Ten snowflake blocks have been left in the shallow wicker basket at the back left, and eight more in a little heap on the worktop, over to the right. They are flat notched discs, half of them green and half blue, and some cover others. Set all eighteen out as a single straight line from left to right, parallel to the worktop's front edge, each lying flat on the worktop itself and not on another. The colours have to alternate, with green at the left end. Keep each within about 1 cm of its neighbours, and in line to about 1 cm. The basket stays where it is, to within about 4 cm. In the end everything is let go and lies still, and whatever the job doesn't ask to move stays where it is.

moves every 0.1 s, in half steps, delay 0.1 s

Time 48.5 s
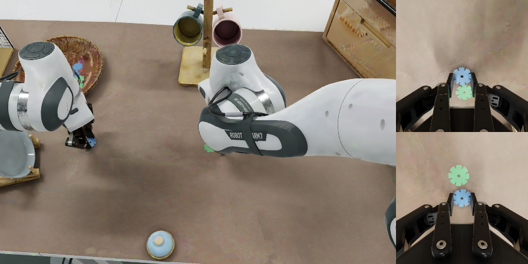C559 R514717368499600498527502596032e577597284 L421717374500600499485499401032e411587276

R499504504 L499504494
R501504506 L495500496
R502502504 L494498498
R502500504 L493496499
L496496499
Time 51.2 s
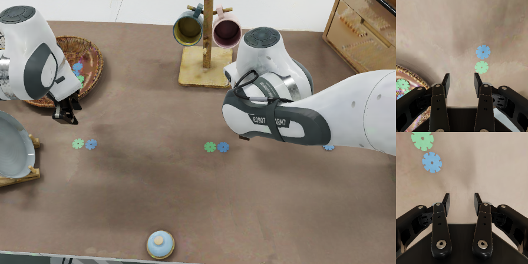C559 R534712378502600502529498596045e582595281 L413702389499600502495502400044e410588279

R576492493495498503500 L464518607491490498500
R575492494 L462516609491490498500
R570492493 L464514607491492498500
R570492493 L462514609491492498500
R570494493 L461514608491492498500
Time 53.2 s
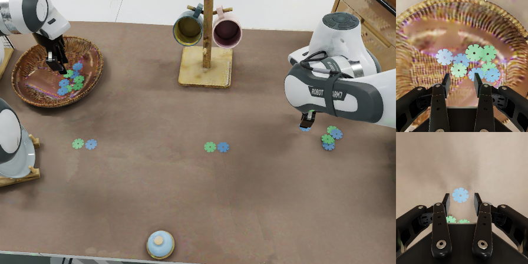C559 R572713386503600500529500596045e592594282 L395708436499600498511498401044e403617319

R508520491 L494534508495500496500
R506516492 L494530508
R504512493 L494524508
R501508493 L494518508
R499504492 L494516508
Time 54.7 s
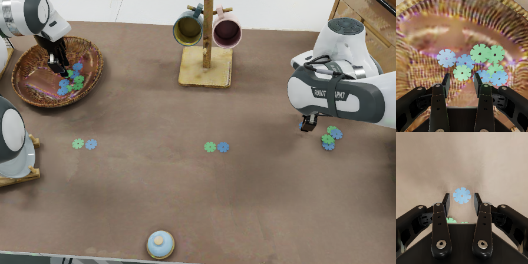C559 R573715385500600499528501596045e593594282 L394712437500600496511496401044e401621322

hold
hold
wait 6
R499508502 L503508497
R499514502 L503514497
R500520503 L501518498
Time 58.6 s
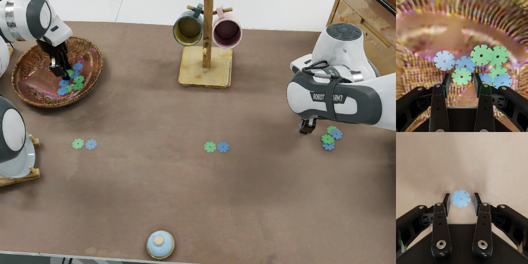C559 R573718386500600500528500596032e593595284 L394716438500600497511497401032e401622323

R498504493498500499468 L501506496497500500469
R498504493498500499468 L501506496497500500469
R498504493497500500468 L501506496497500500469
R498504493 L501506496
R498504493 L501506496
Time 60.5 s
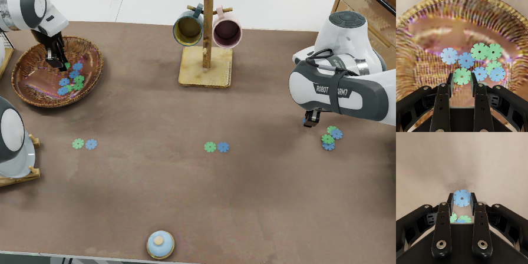C559 R573710385501600498529501596032e593593281 L394706437500600497511497401032e401620322

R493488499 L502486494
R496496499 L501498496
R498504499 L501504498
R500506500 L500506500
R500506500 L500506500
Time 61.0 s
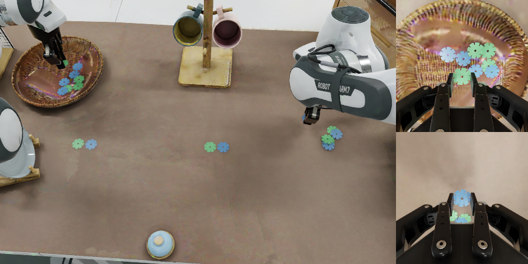C559 R573708385500600499528501596032e593592279 L394704437500600496511496401032e401619321

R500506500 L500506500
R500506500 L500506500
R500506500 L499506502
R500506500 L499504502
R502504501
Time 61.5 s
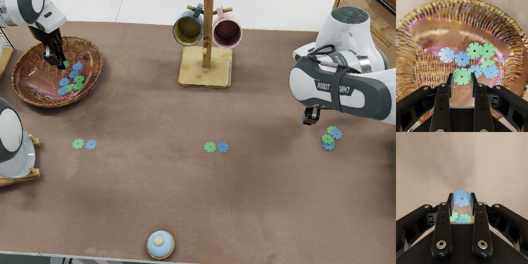C559 R572709385500600498528501596032e593592279 L394705436501600496511496401032e401619321

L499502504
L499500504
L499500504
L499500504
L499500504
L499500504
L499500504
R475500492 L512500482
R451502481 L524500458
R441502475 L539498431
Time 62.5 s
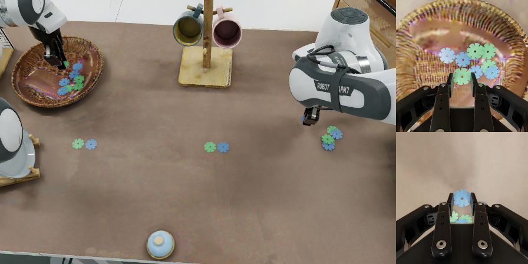C559 R569709384500600498526502596032e592592280 L396706436501600496510496401032e402616319

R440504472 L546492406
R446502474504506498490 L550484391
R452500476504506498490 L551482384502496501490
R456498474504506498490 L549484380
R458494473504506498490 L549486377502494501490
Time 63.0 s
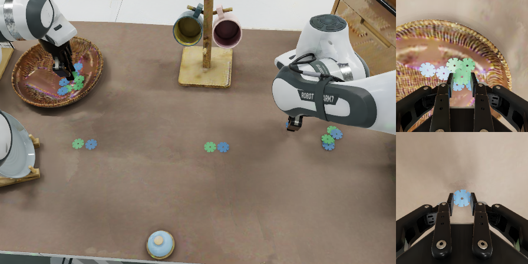C559 R559711380499600498526502597032e590592279 L405706422500600497508497400032e405606309

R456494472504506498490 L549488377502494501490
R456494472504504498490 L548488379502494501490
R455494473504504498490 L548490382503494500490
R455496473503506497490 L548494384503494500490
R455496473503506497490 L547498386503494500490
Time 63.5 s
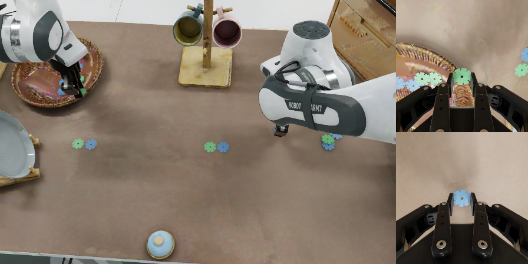C559 R550711377499600498526502597032e588592278 L413705406500600497508497400032e408596297

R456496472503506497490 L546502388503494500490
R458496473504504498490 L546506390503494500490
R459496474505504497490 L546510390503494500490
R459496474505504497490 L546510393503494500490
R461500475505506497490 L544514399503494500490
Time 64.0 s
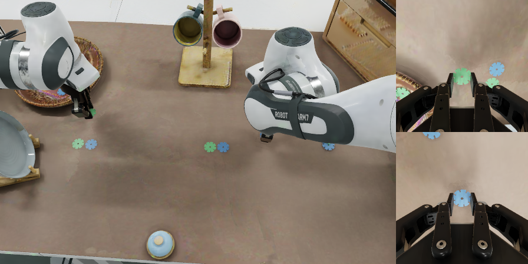C559 R541711373499600498526502597032e586592277 L423709390500600497508497400032e411590285

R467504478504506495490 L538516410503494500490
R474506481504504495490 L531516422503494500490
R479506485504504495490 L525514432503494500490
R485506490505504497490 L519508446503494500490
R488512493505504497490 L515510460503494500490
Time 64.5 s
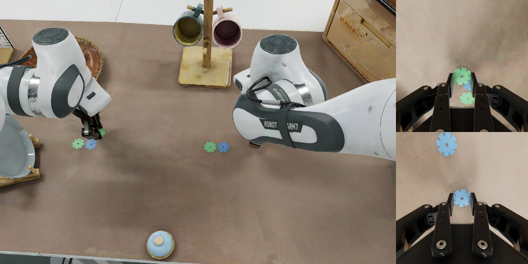C559 R535713369498600498527502596032e584592277 L429713377500600498508498400032e412587278

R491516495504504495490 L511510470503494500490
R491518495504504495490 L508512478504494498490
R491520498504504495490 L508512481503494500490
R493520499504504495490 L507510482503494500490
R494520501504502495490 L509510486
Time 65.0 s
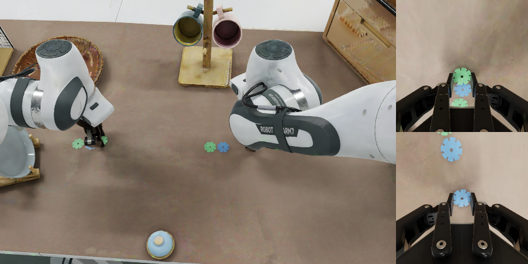C559 R533715368498600498527503596032e584592277 L430716374500600499509499400032e413587276

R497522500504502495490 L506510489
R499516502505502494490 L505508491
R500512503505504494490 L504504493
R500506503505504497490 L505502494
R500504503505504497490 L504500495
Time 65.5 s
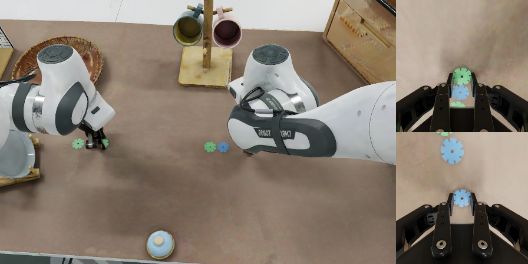C559 R532717368498600498527502596032e583593279 L430718373500600499509499400032e413587276

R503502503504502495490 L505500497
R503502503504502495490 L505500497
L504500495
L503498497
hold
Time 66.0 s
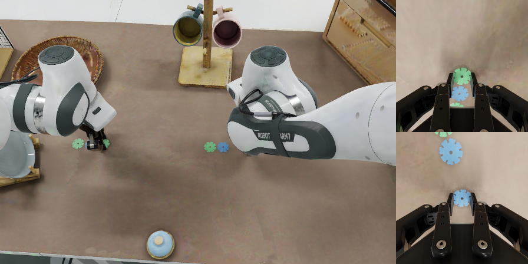C559 R532718368500600499528501596032e583593279 L430718373500600500511500401032e413587276

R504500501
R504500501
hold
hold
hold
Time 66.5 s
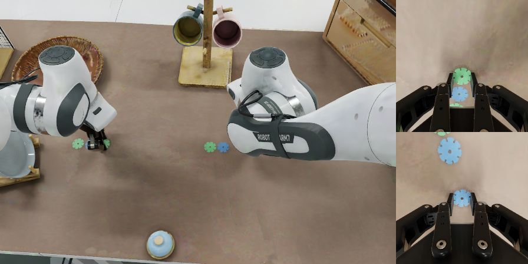C559 R532718368500600500528500596032e583593279 L430718373500600500511500401032e413587276

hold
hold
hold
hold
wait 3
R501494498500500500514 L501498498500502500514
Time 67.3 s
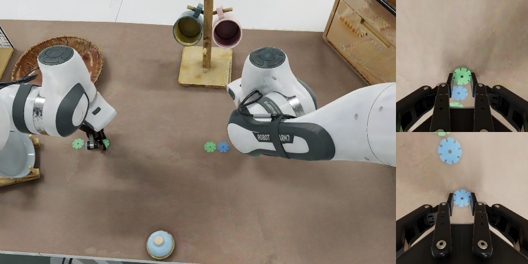C559 R532718368500600500528500596032e583593278 L430718373500600500511500401032e413586275

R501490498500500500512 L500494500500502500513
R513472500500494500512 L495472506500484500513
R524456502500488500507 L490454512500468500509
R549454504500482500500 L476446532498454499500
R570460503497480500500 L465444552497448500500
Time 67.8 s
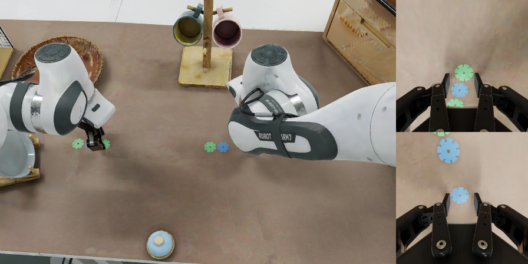C559 R535713370500600502523498597044e584592276 L429712376500600502526502404044e413586274

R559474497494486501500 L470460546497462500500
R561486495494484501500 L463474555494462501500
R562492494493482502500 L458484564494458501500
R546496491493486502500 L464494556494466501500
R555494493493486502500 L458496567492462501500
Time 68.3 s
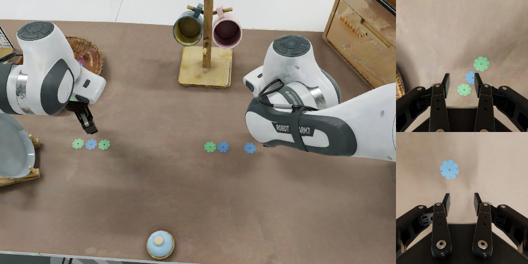C559 R547712372502600502514497599044e587590274 L422705384501600503549502413044e411587276

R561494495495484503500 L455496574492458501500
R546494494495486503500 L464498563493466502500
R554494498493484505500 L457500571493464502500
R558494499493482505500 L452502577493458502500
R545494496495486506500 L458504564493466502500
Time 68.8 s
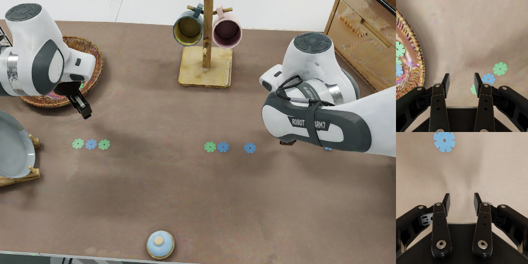C559 R558712374502600502505498600044e589589273 L416703394502600503569501428044e410589283

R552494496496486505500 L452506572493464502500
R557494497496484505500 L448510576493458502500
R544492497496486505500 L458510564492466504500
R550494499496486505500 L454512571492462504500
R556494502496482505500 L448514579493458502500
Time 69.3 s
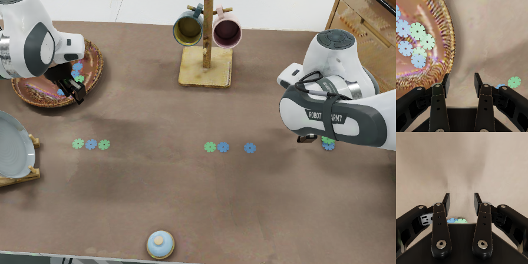C559 R569711375502600501497499600044e592589272 L409702405502600502584500446044e408593291

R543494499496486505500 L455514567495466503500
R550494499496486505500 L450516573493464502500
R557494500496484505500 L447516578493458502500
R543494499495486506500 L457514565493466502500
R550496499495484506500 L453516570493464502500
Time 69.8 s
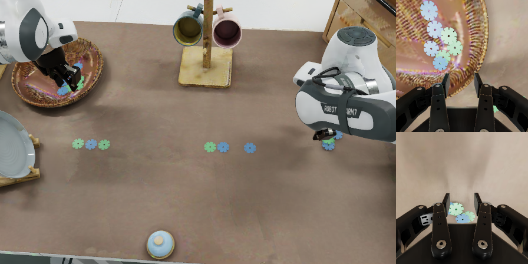C559 R579711377503600501489499599044e594589272 L402702415501600502594500465044e407597299

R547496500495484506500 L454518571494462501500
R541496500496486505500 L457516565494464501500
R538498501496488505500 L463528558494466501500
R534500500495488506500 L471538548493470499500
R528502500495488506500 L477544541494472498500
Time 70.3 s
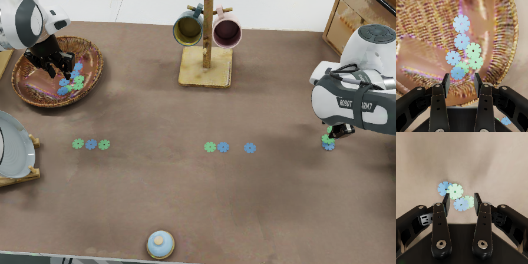C559 R589711378503600501481499598044e596589272 L396704424500600502599501487044e406603307

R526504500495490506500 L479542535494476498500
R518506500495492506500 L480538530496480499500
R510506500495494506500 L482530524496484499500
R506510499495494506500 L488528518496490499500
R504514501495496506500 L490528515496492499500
